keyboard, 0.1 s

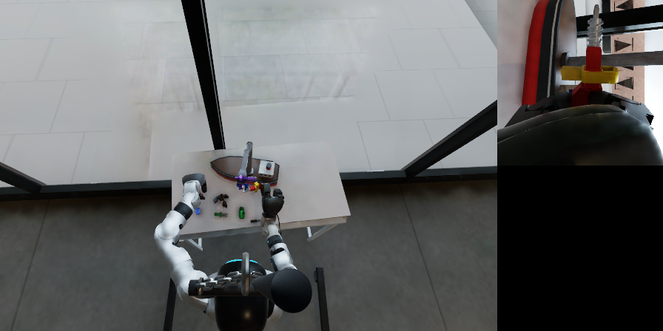R 72 984 362, -36 26 89, 1 -96 28, 16, tips -28 74 130, -23 92 128, -57 44 58. L -177 996 329, 33 88 -33, 3 34 94, 27, tips 23 61 121, 23 91 126, 50 34 46. Camera 1100, 1 91 42, 100 -1 0

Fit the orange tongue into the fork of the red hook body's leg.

R> x16 L> a7 f3 w1 k1 e2 j3 x4
